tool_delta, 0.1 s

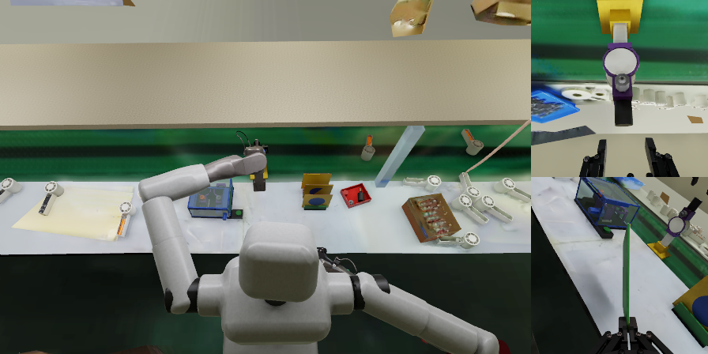R 160 1137 359, -65 35 68, 55 -41 73, 3. L -37 986 741, -4 70 71, -100 2 -8, 46. Camera 1234, 0 85 52, 100 0 0

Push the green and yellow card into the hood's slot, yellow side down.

R520496514506501517497 L500500500500500500501
